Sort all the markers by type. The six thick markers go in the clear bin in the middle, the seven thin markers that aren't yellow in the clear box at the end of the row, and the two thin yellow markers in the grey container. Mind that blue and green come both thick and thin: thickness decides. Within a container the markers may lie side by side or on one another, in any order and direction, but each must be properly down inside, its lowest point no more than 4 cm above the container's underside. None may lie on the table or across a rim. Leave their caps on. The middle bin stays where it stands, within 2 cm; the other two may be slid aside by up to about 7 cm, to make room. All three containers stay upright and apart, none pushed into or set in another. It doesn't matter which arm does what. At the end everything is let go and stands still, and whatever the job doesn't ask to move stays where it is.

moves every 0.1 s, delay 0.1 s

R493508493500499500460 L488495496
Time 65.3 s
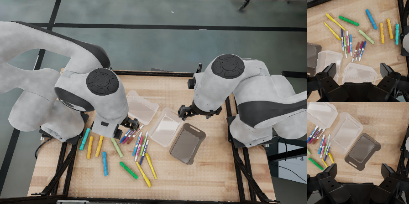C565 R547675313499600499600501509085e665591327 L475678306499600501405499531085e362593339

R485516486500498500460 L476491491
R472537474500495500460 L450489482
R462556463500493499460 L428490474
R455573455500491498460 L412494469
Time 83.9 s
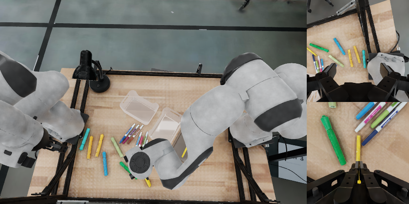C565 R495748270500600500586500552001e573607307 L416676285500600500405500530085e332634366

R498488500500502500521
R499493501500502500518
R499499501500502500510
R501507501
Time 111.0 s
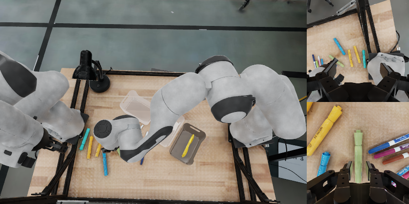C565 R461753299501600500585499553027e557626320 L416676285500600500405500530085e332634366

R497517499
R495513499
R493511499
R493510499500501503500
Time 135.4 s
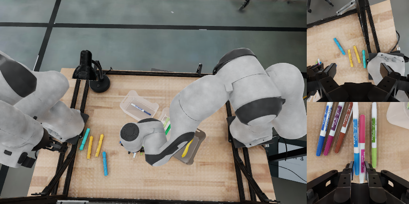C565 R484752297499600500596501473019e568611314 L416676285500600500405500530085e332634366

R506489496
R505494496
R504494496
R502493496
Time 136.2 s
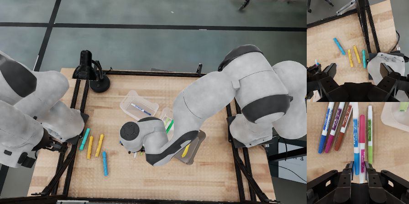C565 R485748296500600500596500473019e571608314 L416676285500600500405500530085e332634366

hold
hold
hold
hold
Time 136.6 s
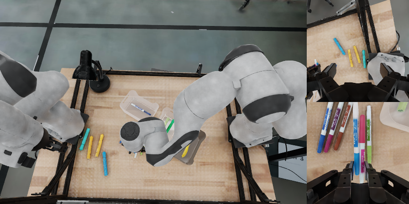C565 R486748296501600500596500473019e571608314 L416676285500600500405500530085e332634366

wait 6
R499487502500494501490
R500473506500489501490
R503456525499475502490
R508442544500465502490
R514444563500456503490
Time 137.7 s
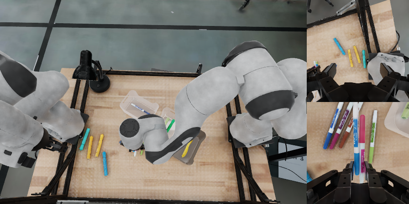C565 R485742298499600499599501488019e574605317 L416676285500600500405500530085e332634366

R519451575500451503490
R523464578500449503490
R524475577499448503490
R523490575499448503490
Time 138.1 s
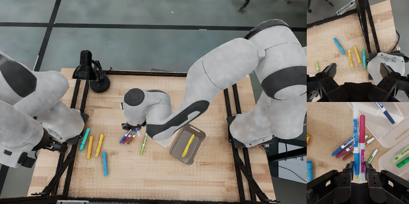C565 R487728321496600497593505535019e584597327 L416676285500600500405500530085e332634366

R521502574498449504490
R518525563498456504490
R513544552498463504490
R506562530499476503490
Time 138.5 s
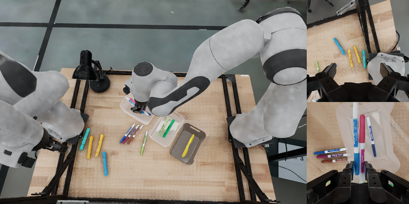C565 R493729344495600493566508575019e587596335 L416676285500600500405500530085e332634366

R500576512499486502490
R495569500499493501490
R493559497500496501490
R490537500501497501514
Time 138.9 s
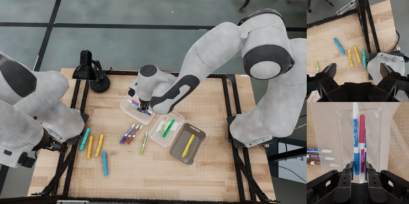C565 R497747350496599490555511583019e580602342 L416676285500600500405500530085e332634366

R488521503502498502512
R487509505502498502512
R489504505502498501505
R491503504502498501500
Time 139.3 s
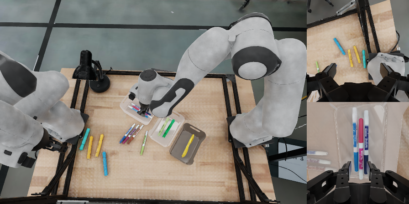C565 R496753349495599489554512583031e576607344 L416676285500600500405500530085e332634366

R493504504502498501500
R494505503
R494505503
R494505503
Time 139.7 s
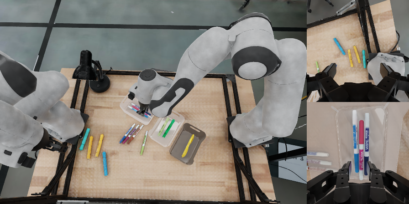C565 R495753349495599490554512584031e576607344 L416676285500600500405500530085e332634366

R495505503
R497504502
R499502501
R500501500
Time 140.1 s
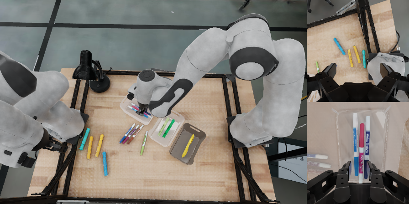C565 R494754350494599490552511585031e575608345 L416676285500600500405500530085e332634366

hold
hold
hold
hold
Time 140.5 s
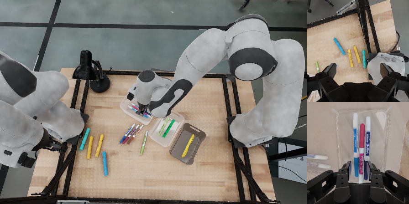C565 R494755350494599491552511585031e574608345 L416676285500600500405500530085e332634366

hold
hold
hold
hold
hold
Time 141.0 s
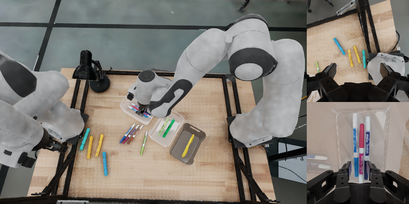C565 R494755350494599491553511584031e574608344 L416676285500600500405500530085e332634366

R501484500
R501469500
R499447496500498499500
R500429491500495499500
R497430479501481499537
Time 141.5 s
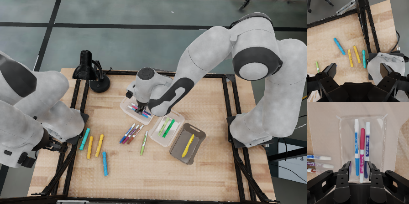C565 R492748351493599492552510585031e577605343 L416676285500600500405500530085e332634366

R494439470502467499537
R492461463502455498534
R490480461502449498525
R487497463502446498518
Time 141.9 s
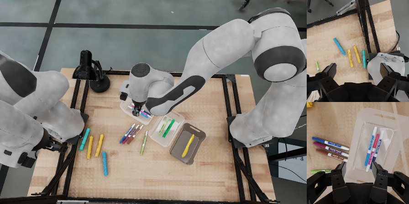C565 R489730342495600494524507597055e585598338 L416676285500600500405500530085e332634366

R485506464502445498509
R482513465502445498500
R480517464502445498500
R479524464502445498500
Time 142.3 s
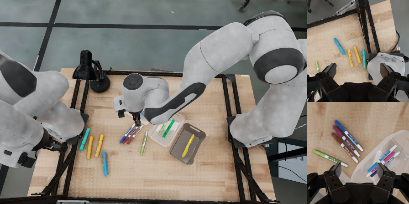C565 R485730331497600497472502596069e582599337 L416676285500600500405500530085e332634366

R478529464502445498500
R482537472501455497500
R486543480500465497500
R490541490499478497500
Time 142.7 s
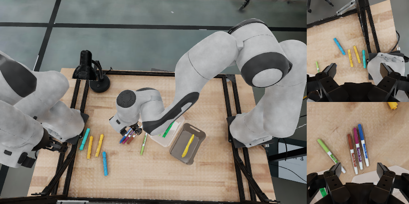C565 R480737321498600501429498571069e575605337 L416676285500600500405500530085e332634366

R492538496499487498500
R493531500498493499500
R493525501499495500500
R494519501499496500500
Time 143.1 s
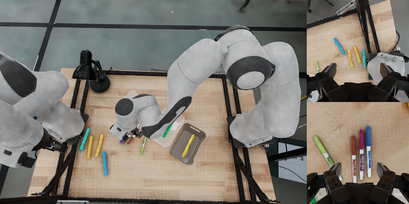C565 R479748319501600501421500562069e569612338 L416676285500600500405500530085e332634366

R494516501499497500500
R494510500499497500500
R494507500
R495504500
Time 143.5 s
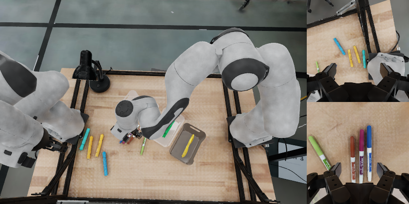C565 R479752319501600501421500561069e567615339 L416676285500600500405500530085e332634366

R495503501
R496502501
R496503501
R497503501
R498502500
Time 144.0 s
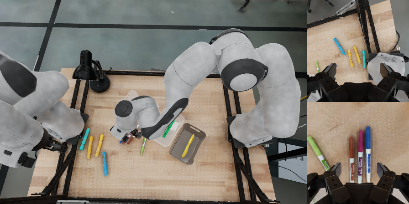C565 R478752320500600501420500560069e566615339 L416676285500600500405500530085e332634366

hold
hold
hold
hold
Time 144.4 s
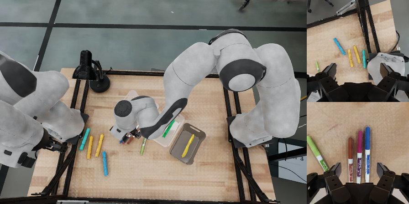C565 R478753320500600501419500559069e566616339 L416676285500600500405500530085e332634366

hold
R501508499
R501516499
R501518499
R500517500
R499513500
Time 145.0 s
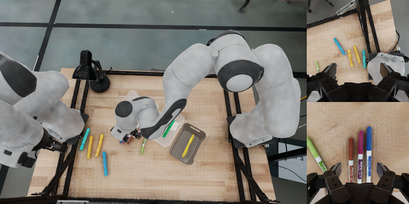C565 R478756319501600500419501559069e565617339 L416676285500600500405500530085e332634366

R498508501
R498505501
R498504501
R498504501
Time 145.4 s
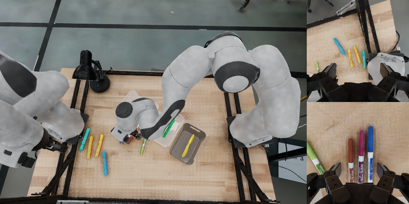C565 R478759319501600499420501559069e563619340 L416676285500600500405500530085e332634366

R498505501
R499504501501500501460
R499503502501500501460
R499502502501500501460
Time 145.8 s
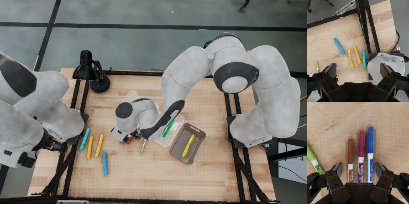C565 R478759319501600499420501559061e563620340 L416676285500600500405500530085e332634366

R499501502501500501460
R500500502501500500460
R500500501501500500461
R502501499501500499470
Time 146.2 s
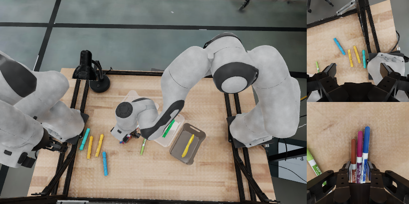C565 R477759320500600499419500559029e563620340 L416676285500600500405500530085e332634366

R503501499501500499471
R500494496501501499472
R498487493501501499472
R494472488
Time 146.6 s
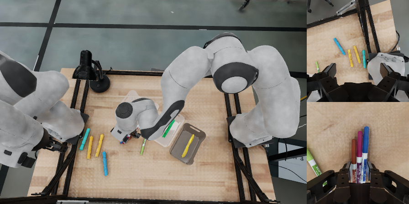C565 R477759319500600499419500558028e563620339 L416676285500600500405500530085e332634366

R490457483
R491459487
R495467492
R501479496
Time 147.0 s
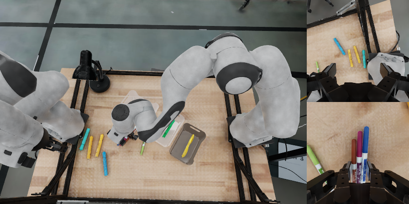C565 R474753316499600501418499558028e564618338 L416676285500600500405500530085e332634366

R504488498499502498490
R505492498498502498490
R504493498
R503493499
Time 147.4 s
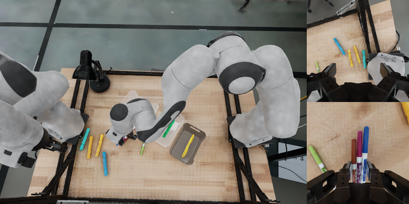C565 R474750315500600501419499559028e565617337 L416676285500600500405500530085e332634366

R502494500
R502496501
R502499501
R503501501
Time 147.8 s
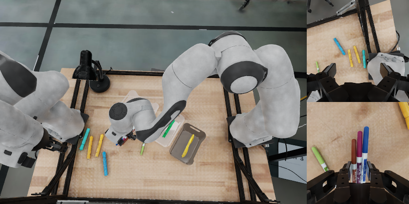C565 R474748315500600500420500560028e565616337 L416676285500600500405500530085e332634366

R503502501
R502501500
hold
hold
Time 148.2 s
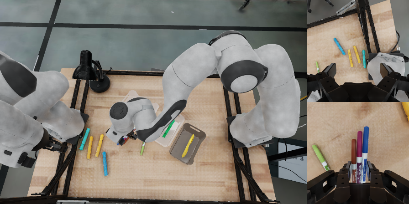C565 R475749315501600500419501559028e566615338 L416676285500600500405500530085e332634366

R498499499
hold
hold
hold
